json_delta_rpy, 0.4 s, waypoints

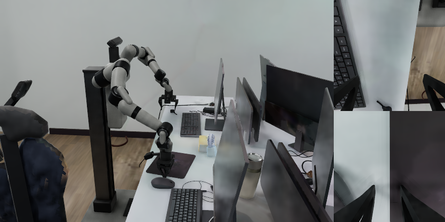R 352 -469 13, 0 -1 -100, 21 98 -1, 34. L 297 190 129, -2 1 -100, -100 -2 2, 89. Camera 496 -1749 822, -10 93 -34, 99 11 0

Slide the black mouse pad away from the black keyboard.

{"right": {"position": {"x": 0.9, "y": 3.3, "z": -0.8}, "rotation": {"roll": 1.0, "pitch": -0.4, "yaw": 0.4}, "grip": 0.40}, "left": {"position": {"x": -1.6, "y": -1.8, "z": 0.0}}}
